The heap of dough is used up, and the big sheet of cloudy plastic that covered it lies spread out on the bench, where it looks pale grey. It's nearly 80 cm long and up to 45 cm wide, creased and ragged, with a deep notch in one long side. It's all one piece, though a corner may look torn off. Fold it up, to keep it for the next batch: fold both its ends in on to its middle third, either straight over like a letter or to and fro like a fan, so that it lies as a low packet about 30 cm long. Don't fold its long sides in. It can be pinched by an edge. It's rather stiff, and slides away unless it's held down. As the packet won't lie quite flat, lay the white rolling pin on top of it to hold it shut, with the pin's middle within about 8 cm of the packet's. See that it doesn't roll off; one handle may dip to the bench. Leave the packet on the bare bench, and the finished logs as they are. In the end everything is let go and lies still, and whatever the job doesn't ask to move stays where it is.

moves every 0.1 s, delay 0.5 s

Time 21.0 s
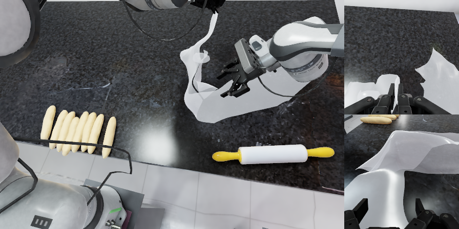C564 R524667359424565491489500599080e620565271 L526622412543585531588470463008e437526301

R491501502499501515500
R487501502499501522500
R485501503498502526500
R483499503498502528500
R481497504499501527500
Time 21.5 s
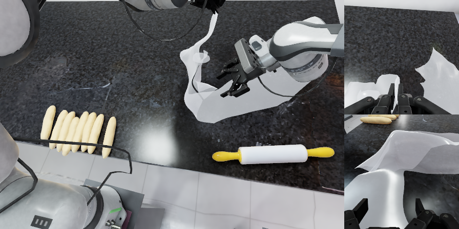C564 R524666359424565491489500599080e620565271 L526622412543585531588470463008e437526300

R478495504500501521500
R475494505501500515500
R474492504502499510500
R476492504502499507500
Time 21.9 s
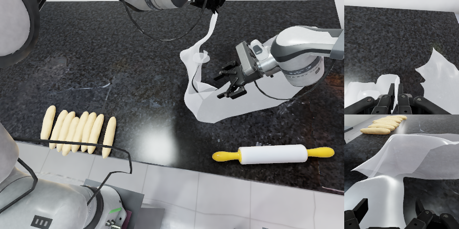C564 R520668358416553492491502600080e622573272 L526622412543585531588470463008e437526300

R479495505502499504500
R485497506502500503500e492504508
R488499506502500503500e492502507
R490500505502500502500
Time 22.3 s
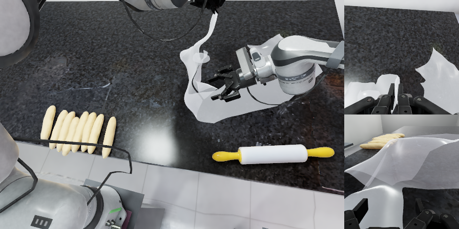C564 R514669358408539492493502600080e625585272 L526622412543585531588470463008e437526300

R492502504
R492503503
R492503502
R492503502
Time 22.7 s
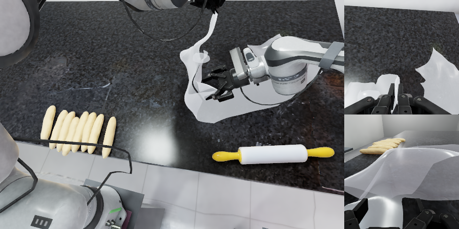C564 R508667358407536492492502600080e623587273 L526622412543585531588470463008e437526300

R495503502
R497503502
R500503502
R501502502
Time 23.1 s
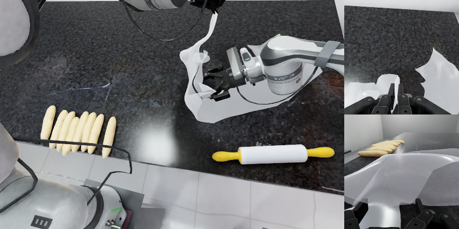C564 R505667359407535492493502600080e622587275 L526622412543585531588470463008e437526300

R501502502
R501502502
R501502502
R501503501
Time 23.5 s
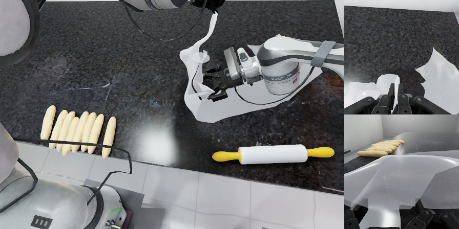C564 R503667359407535492492502600080e621587275 L526622412543585531588470463008e437526300

R500503501
R499502500
hold
hold
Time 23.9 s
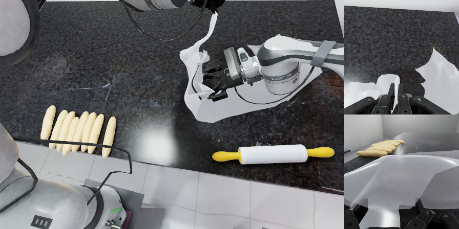C564 R503667359407535493492501600080e621587275 L526622412543585531588470463008e437526300

hold
hold
hold
hold
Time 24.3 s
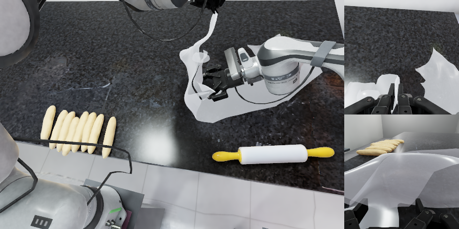C564 R503667359407535493492500600080e621587276 L526622412543585531588470463008e437526300

hold
hold
R501499494
R502500490
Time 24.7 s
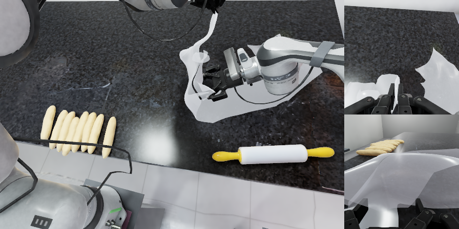C564 R503668360407535493492500600080e620587276 L526622412543585531588470463008e437526300

R502500490
R503500487
R504499486
R505498485
R506498484
R506499484
R506499484e508489492
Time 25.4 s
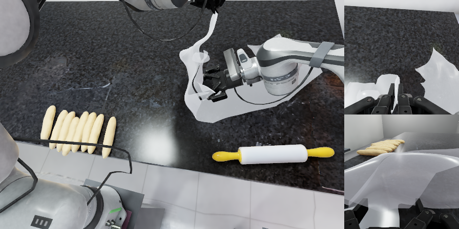C564 R503668359407535492492500600080e620587276 L526622412543585531588470463008e437526300

R505500487e506488494
R504500490
R505500493
R505500494501501497500
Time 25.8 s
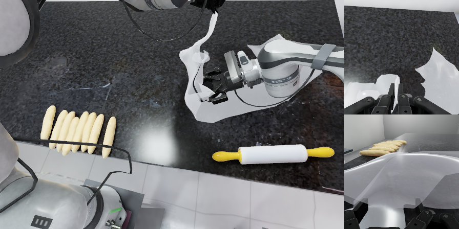C564 R503668356406534492491501600080e622587275 L526622412543585531588470463008e437526300

R505500495501501497500
R505500495
R504500496
R502500498
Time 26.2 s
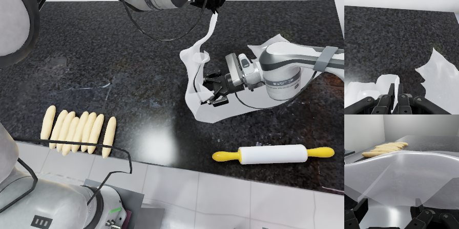C564 R503668354406532491491501600080e623587274 L526622412543585531588470463008e437526300

hold
hold
hold
hold
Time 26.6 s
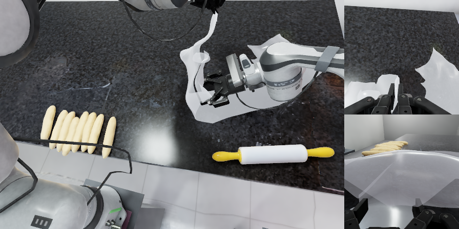C564 R504668353406534492492500600080e623585273 L526622412543585531588470463008e437526300

hold
R499500502
R499500502
R499500502
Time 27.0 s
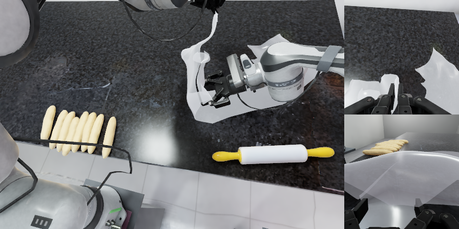C564 R505668352407535492492500600080e624584273 L526622412543585531588470463008e437526300

R499500502
R499500502
R502499501
R504497501
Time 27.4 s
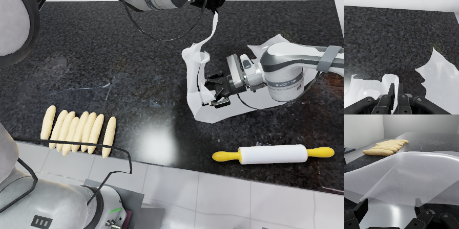C564 R505668352407535492492500600080e624584272 L526622412543585531588470463008e437526300

R509497501 L503503501499501499491
R514496500 L506505501498502498491
R518496499 L509507501497503498491
R520496498 L512508502497504498491
R520496496 L513508504497505498491
R518497494 L514506505497505497491
R516497494 L513505505496504497491
R515498494 L512504505496504497491
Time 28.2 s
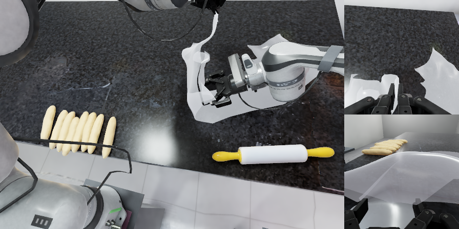C564 R506668353406535493493500600080e624584272 L526622411543585530587469463008e437527301

R514498494499497500500 L511504505496504498491
R514498494499497499500 L511503504496504498491
R513498493499497499500 L511503504497504498491
R511498493499497499500 L510502503497504498491
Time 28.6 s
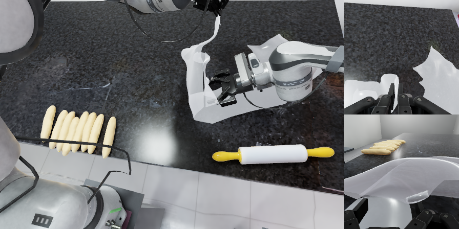C564 R510667354406534495494499600080e626584270 L528624411545585529586468461008e437528303

R509498493499497499500 L508501503497503498491
R507498493499497499500 L506501503497503498491
R506499493499497499500 L505500502498502498491
R505499493499497499500 L505500502498502499491
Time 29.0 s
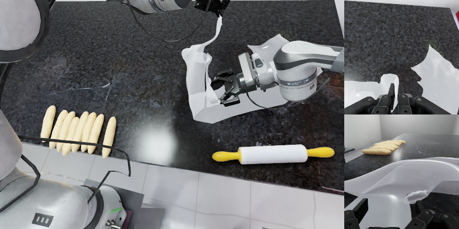C564 R514667354406533495495499600080e627584269 L530625412546585526585466460008e437530305

R505499494500497499500 L505500502498502499491
R504499496 L505500502498502499491
R503500498 L504500502
L503501501
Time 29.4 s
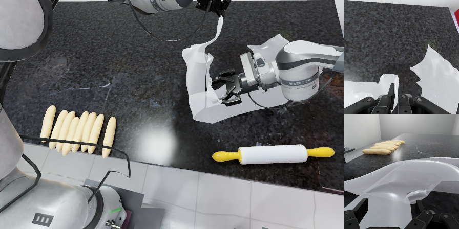C564 R515667354406533495495500600080e628584268 L531626412547585525585465460008e437531306

hold
hold
hold
hold
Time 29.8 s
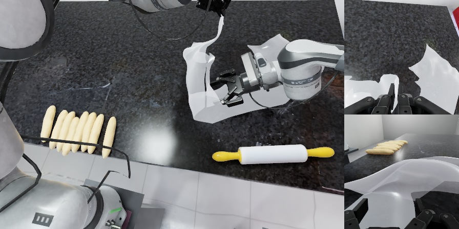C564 R516667352406533493493500600080e628582268 L532626412548585524584464459008e437531306

hold
hold
R498500501
R498500501
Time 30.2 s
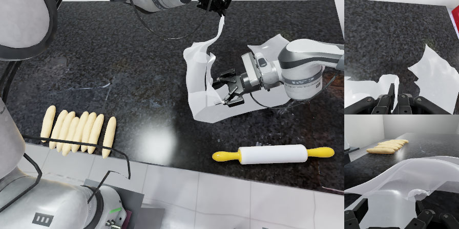C564 R517667352406534492492500600080e628582268 L532626413549584523583463459008e437532307

R498500501
R498500501
R503499509500494499476 L495497499501499501491
R508497518500487499476 L491494499502498502491
R508498520500489499478 L491494499502498502491
R505500526499487498488 L489493498503497502491
R501502524499486497500 L488492496503496502491
R499503525499486497500 L487493495503496502491
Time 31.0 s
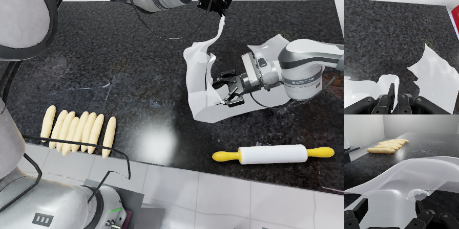C564 R517667352406534492491500600079e628582268 L533626413549584523583463459008e437532307

R498503521499491498500 L489495494502496502491
R497503520499493498500 L489496494502496502491
R498502517498494499500 L490497494502495502491
R500501517498494499500 L490497495502495502491
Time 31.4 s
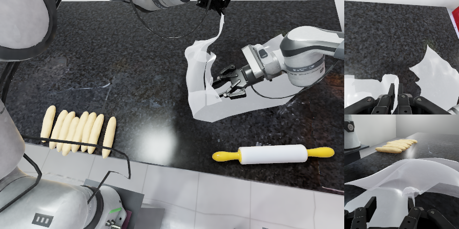C564 R520665355409535479477499597056e623582273 L532625414548584524584464459008e437532306

R500501517498494499500 L490497495503496502491
R499500518499494499500 L490497495503496502491
R497500518499494499500 L489497495503496502491
R497500516499495499500 L490498494502496502491
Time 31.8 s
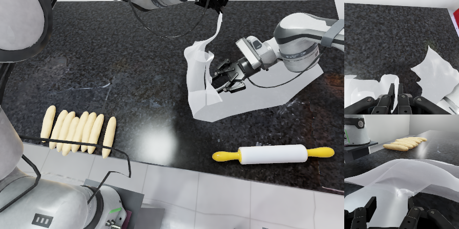C564 R519665359413538470467498594056e615584280 L530623413547585525584465459008e437530305

R497500513499497499500 L491498495502497502491
R498501511 L492499495502497502491
R499500508 L492499495502497502491
R500499507 L493500495502497502491
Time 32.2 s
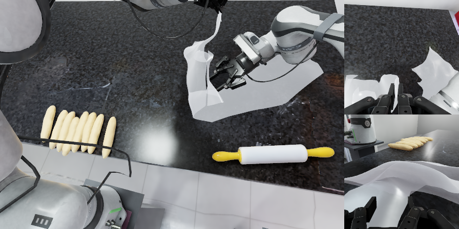C564 R520665362416538463459499591056e610587284 L530623413546585527585466460008e438529304

R499498506 L493500496502497502491
R499498505 L494500496501498502491
R497498503 L495499497
R497498502 L497499498
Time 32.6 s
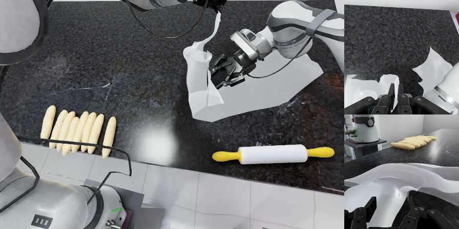C564 R519666364418539458455500589056e604590287 L529622413546585527586467460008e437529303

R498499501
hold
hold
L501501502
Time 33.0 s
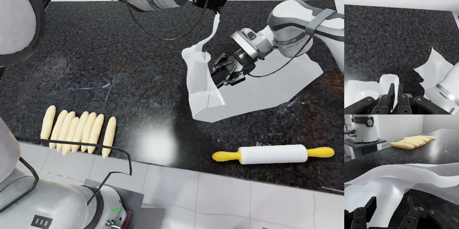C564 R519666366418539458455500589056e603591288 L527622412544585529587468462008e437528302

L501501502
L501501502
L501501502
L501501502
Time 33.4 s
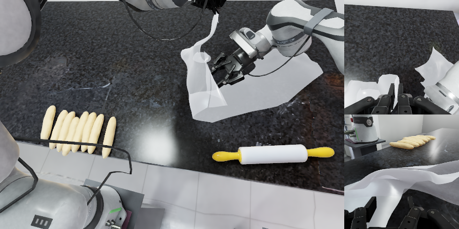C564 R519666366418539458455500589056e602591288 L527622412543585530587469462008e437527301

L501501502
L501501502
R500499500494503497482 L501501502
R500500500488506494482 L501501502
R499500500484508492484 L501501501
R499501501482508490494 L501501501
R499501501481508489500 L501500502
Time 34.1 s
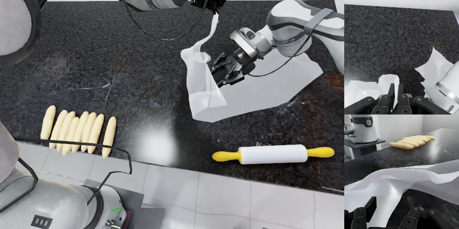C564 R519666366418539458455501589056e602591288 L527622412543585530587469462008e437527301

R499501502480508488500e494500503 L502500502
R499500502480508488500e495501502 L502499502
R499500503480508488500 L501499501
R499501503481508488500
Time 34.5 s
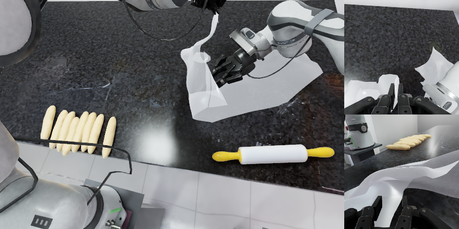C564 R519665366417537459461514591038e602591288 L527622412543585530587469462008e437527301

R498502503481508489500
R496503502480508489500
R495503501480508489500
R492503500485506491500e497502501
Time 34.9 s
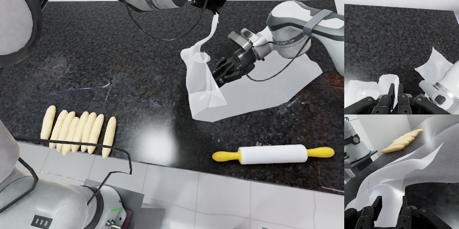C564 R518666366416536459471534589038e601592288 L527622412543585530587469462008e437527301

R490503498491503493500e500502500
R488503497496502496500
R486504496499501497500
R486505496
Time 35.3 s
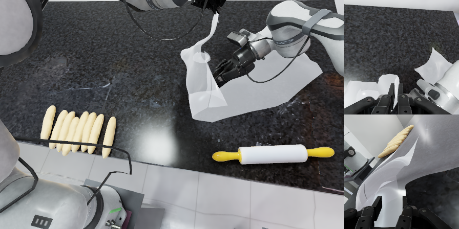C564 R518666367416536459484557581038e600592289 L527622412543585530587469462008e437527301

R488505498
R489504498
R489504499
R489504498
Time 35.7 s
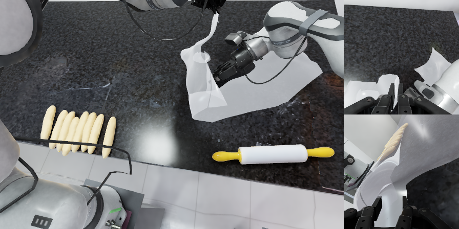C564 R516666366417536458490566574038e599592289 L527622412543585530587469462008e437527301

R488504498
R490503499e507504497
R493503500502501498500e507504497
R495501501
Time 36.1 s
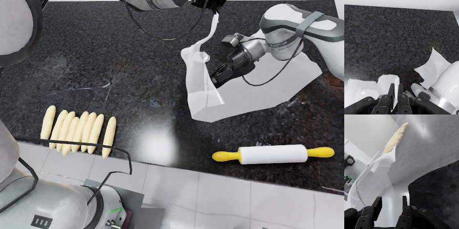C564 R513667364417535457490567574038e599592289 L527622412543585530587469462008e437527301

R497501501
R498502501
R498502501
R498501501
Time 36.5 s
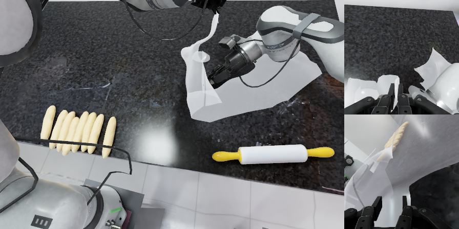C564 R510667364417536457491567574038e599592289 L527622412543585530587469462008e437527301

hold
hold
hold
hold
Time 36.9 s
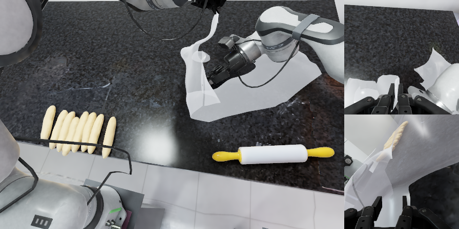C564 R510668364417537457491567574038e600593289 L527622412544585530587469462008e437527301

hold
hold
hold
R501500500500499500462
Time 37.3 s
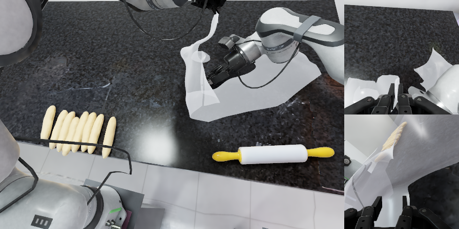C564 R510668364417537459492566575038e601593288 L527622412544585530587469462008e437527301

R501500500500499500462
R501500500500499500465
R500500500500500500474
R500500500500500500483
R500500500500500500491
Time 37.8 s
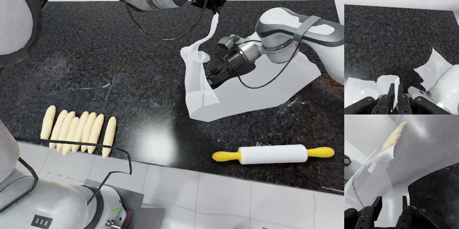C564 R509668364417537459492566575037e601593288 L527622412543585530587469462008e437527301

R500500500500500500491
R500500500500500500491
hold
hold
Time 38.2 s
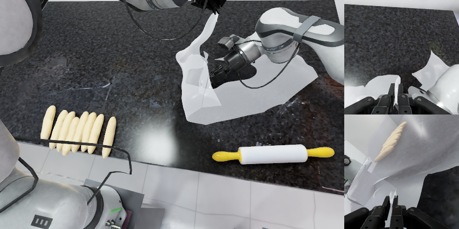C564 R509668364417537459492566575009e601593288 L527622412543585529587469462008e437527301

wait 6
R507503499499500498491 L506505499499504498491
R514505499498501497491 L511511498497508497491
R521507498498502495491 L516516497495512495491
R527508496497502494491 L518519498493513494491
R529507494494505489491 L520520500493512494491
R530505492492507485491 L522520501493510494491
